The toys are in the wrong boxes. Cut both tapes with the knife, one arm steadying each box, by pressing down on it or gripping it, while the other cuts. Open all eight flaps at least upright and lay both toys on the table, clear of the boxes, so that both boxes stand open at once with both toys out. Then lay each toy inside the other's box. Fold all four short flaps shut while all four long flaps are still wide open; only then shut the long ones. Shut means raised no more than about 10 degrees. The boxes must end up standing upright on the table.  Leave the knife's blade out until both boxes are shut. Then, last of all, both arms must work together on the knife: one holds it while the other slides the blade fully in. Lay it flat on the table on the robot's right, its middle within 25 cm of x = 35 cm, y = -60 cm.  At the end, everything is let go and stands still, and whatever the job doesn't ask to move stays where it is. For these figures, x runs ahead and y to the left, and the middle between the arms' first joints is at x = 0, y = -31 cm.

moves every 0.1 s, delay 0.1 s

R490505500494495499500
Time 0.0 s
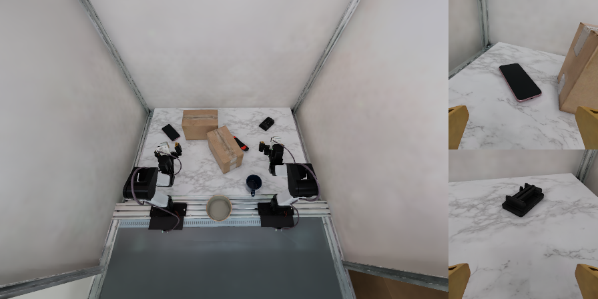C560 R580727396509539591599502489093 L418719385479515597596487523093

R481511499488491497500
R473513499484487496494
R466508502483483495494
R464506500483482495489
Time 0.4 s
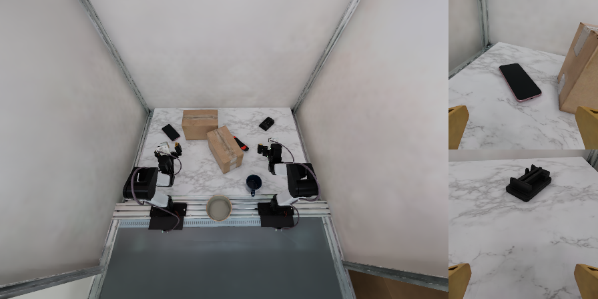C560 R576733395505551586600499495090 L418719385479515597596487523093

R464506497482481495492
R462504497482480495485
R460501498482479495489
R458500499482478496484
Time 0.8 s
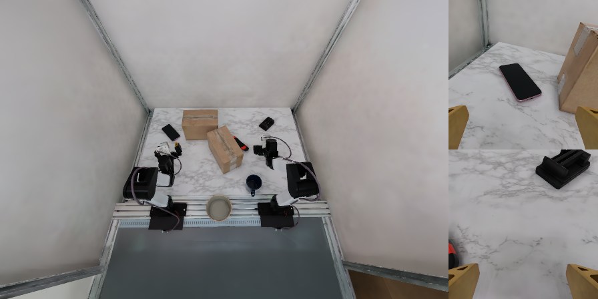C560 R566734395494564576599496512074 L418719385479515597596487523093

R458504497481477495490
R459509494480477495492
R460510492479477495500
R460508492480477495500
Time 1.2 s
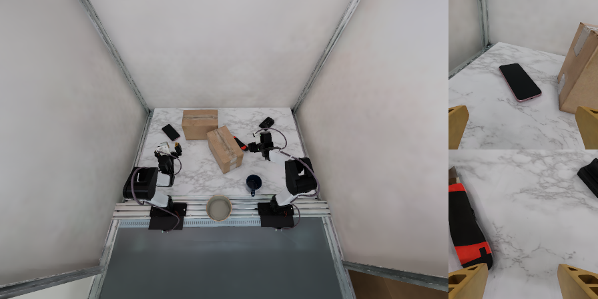C560 R555734397483575564595495531060 L418719385479515597596487523093

R463506492482478496500
R471505490485482497500
R477504492489485498500
R481503495492488499500
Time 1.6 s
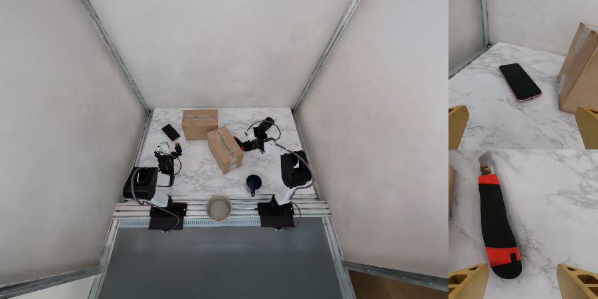C560 R545735398476584549588497548060 L418719385479515597596487523093

R481500500495489499500
R481498502497490500500
R483497502498491500500
R484497502498492501500
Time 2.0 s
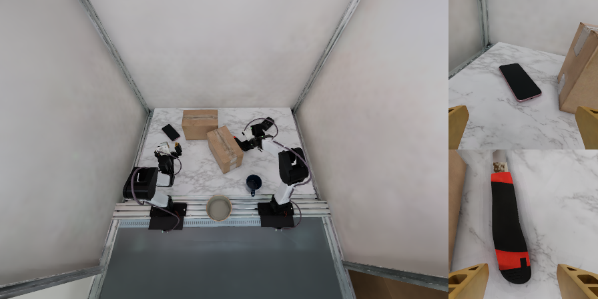C560 R542735398474586544584498554060 L418719385479515597596487523093

R484497503498492501500
R484497503498492501500
R485497502498493501500
R488497500498494501500
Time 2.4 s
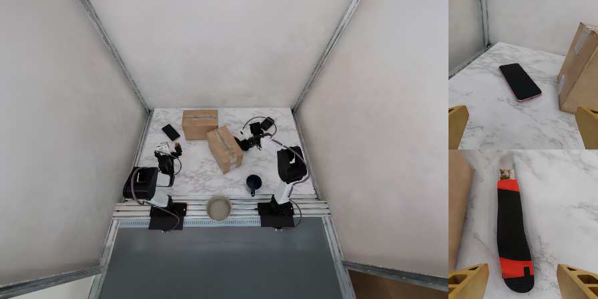C560 R540735400472586542582498557060 L418719385479515597596487523093

R490498498498495501500
R491498498498495501500
R491498498498495501500
R491498499498496501500
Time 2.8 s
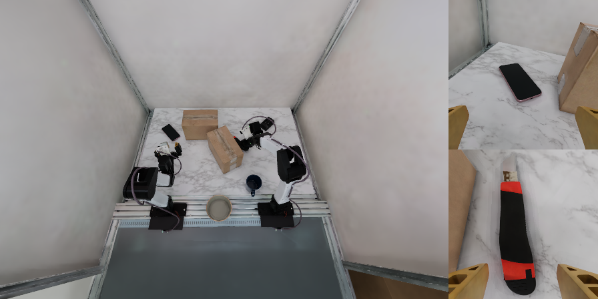C560 R539735400471587541581499559060 L418719385479515597596487523093

R493498499499496500500
R496500498
R498501498
hold
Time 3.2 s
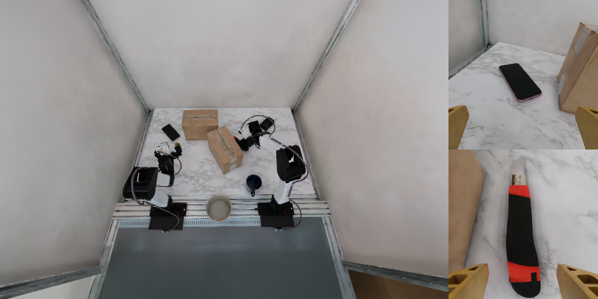C560 R537734400470587539579500561060 L418719385479515597596487523093

hold
hold
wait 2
R497506504
R494514507500499501500
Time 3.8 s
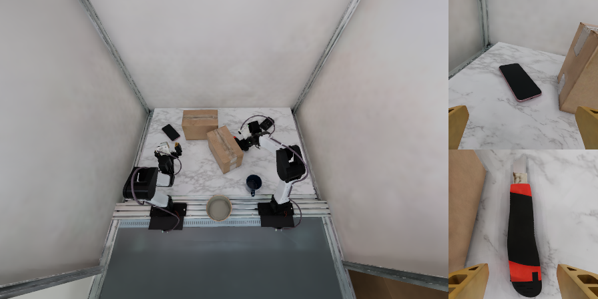C560 R537735399470587539579500562060 L418719385479515597596487523093

R491520510501498501500
R490520513502497501500
R491510514504498502500
R491504515505498502500
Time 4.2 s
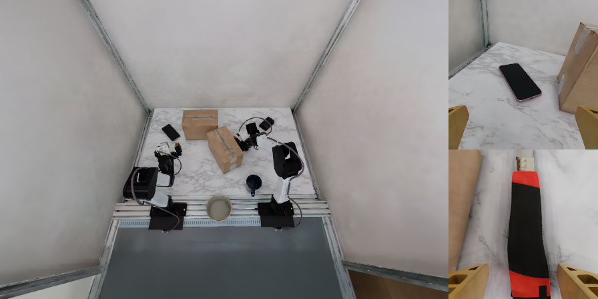C560 R535743399470589534577502563059 L418719385479515597596487523093

R492501515506499502500
R492503515506500502500
R493505513505500502500
R494505512504500502500
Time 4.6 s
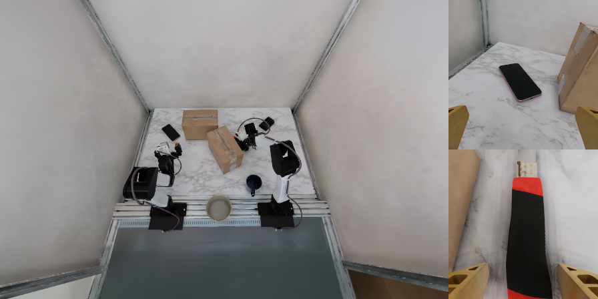C560 R533745402469589535576501564059 L418719385479515597596487523093

R495504512504501501500
R495503512504501502500
R494503512504501502500
R496501511504501502500
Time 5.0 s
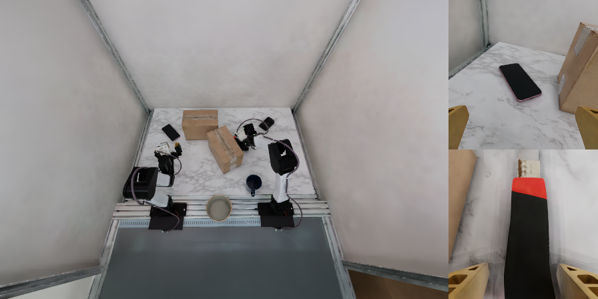C560 R532748403469588535576501565059 L418719385479515597596487523093

R497501508504501501500
R498501506503501501500
R499501505
R499501505
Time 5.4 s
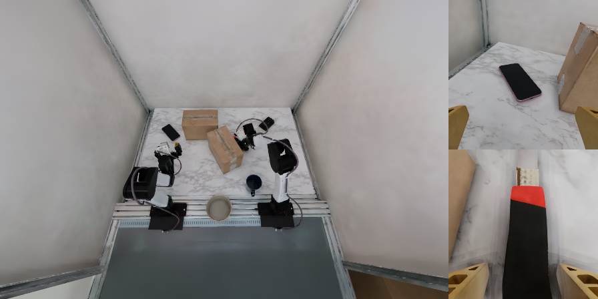C560 R531748404468588536576501565059 L418719385479515597596487523093

R500501505
R500501504
R500501502501501500460
R501501500500501500460
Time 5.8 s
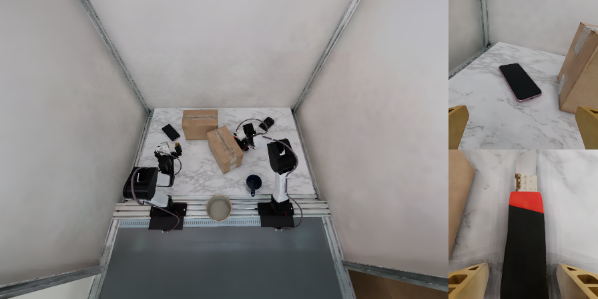C560 R531748405468587538576500565050 L418719385479515597596487523093

R501501499500501500460
R502501499500501500464
R502502499500501500464
R502502499499501500464
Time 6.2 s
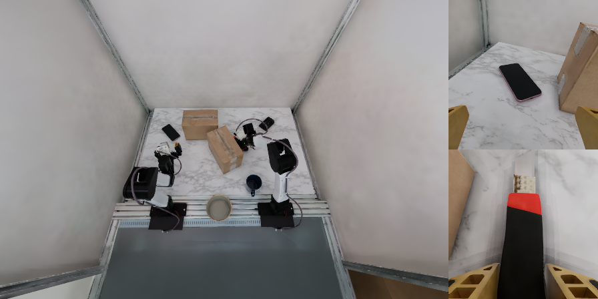C560 R531748406468587538576500565038 L418719385479515597596487523093

R502502499
R502502498
R501502498
R501501498
R501501498
R502502498
R501501498
R501502498
R501502498
R501501498
R501501498
R501501498
R501501499
R502489497 L502506498494504503500
R502478496498500499490 L504512497487509506500
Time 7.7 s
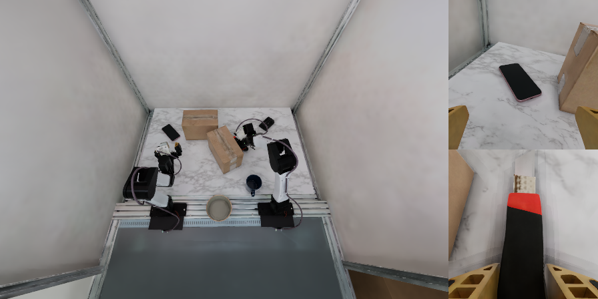C560 R531748406467586538576500564038 L418719385479516596596487523093

R505464492 L505515495484512508500
R508450490 L506513495483513509500
R509443492500500501490 L508513497485513508500
R506431498505499503490 L508512497485513508500
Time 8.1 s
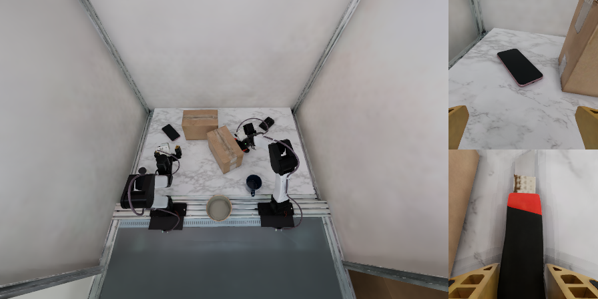C560 R532746401470590532576503564038 L419723383486528595599495516093

R503425502507499504490 L507509496487512507500
R503423501508498504490 L506506495487512507500
R503434502507498504490 L505502497491510506500
R501435499508498504490 L504499497491511507493
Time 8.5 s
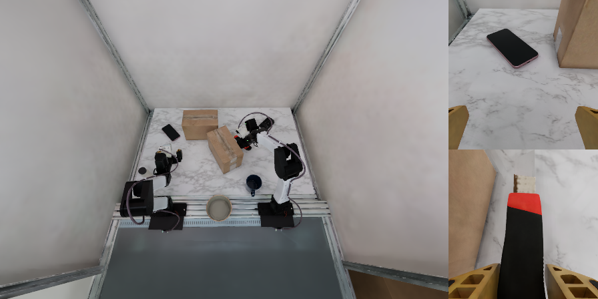C560 R533732399469589533577503564038 L420728381493542591600502507093

R499434496508497505490 L503497497491512507493
R497428495509497505490 L502493497491513508500
R495432498510497505490 L503491498494511506500
R488432495511496506490 L503492496493512507495
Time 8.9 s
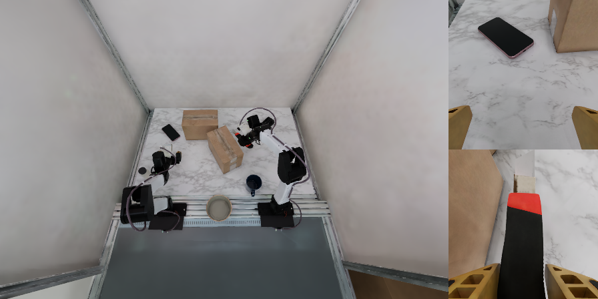C560 R534722397469589534577502564038 L420729379499550586600507497087

R482435491510495506490 L502493494492513507495
R476433487511494506490 L500489494492514508500
R477438490511494506490 L501488497494512507500
R473444485510495505490 L502489495493512507493
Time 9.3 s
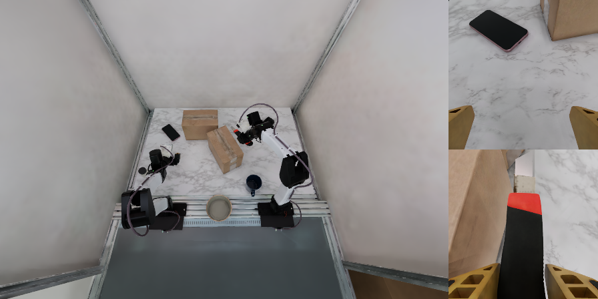C560 R531711395466586537575501567038 L420729377504558582598512487083

R470450482508496505490 L502490493492513507493
R464453477507495504490 L500488492492514508500
R472456482507497504490 L500487494494512507500
R472458482507497504490 L502488492494513506494
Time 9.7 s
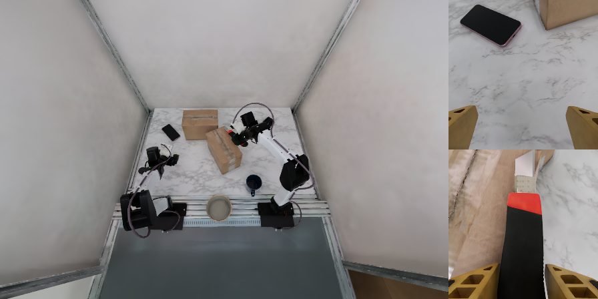C560 R521706389462586536570501571038 L420728375507565575596516476077

R472461482507498503490 L502489490493513506494
R466460479507497503490 L501487490492514506500
R471460484507497504490 L502487492494513505500
R472463485507498504490 L502488491493513505495
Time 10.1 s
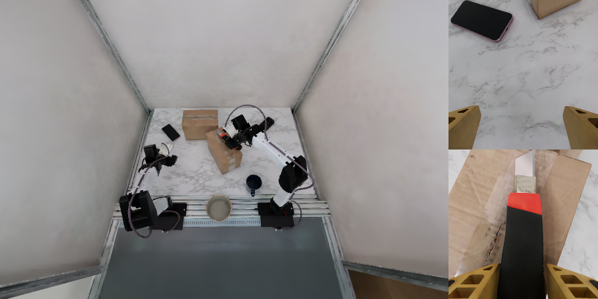C560 R511704381461586533566501575038 L419726373511571569592519465071

R472468485506498503490 L502491489492514505495
R466470481506497503490 L502490488490515505500
R470472484505497503490 L502492490492513504500
R470478486504498503490 L502495489490513503493
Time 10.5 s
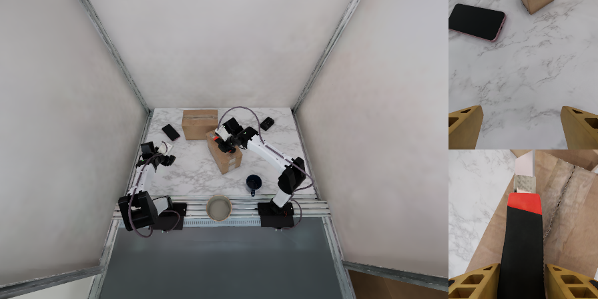C560 R501700374459586532562501579038 L419723372514576563586522455067

R469483487503498501490 L502496487489513503493
R463486483503497501490 L501494487488514504500
R468485486503497502490 L502493488491512503500
R470487486504498502490 L501494486490512503500
